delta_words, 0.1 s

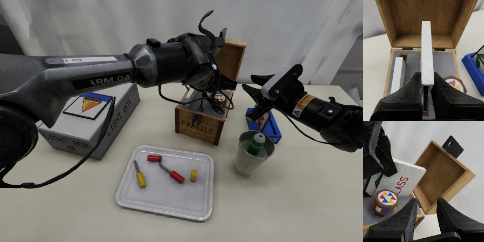R 188 270 391, -50 17 85, 70 -50 52, 25. L 76 293 424, 27 68 69, 93 0 -37, 12. Camera 492, 1 73 68, 100 -1 0

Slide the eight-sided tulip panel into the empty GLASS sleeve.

R right 0 tipaway 0 open 1 L right 0 tipaway 0 close 12
